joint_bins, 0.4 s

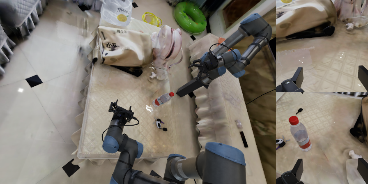R joints -6 -71 -133 -24 68 24, 276 -136 295, 43 58 -69, 79 -62 -2, 87. L joints -76 -106 -131 -33 25 87, 509 312 144, 22 -88 -43, -97 -25 2, 88. Camera 542 692 957, -6 -53 -84, -77 -52 38

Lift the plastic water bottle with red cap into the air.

145 54 120 243 110 114 254 124 122 131 135 128 126 255
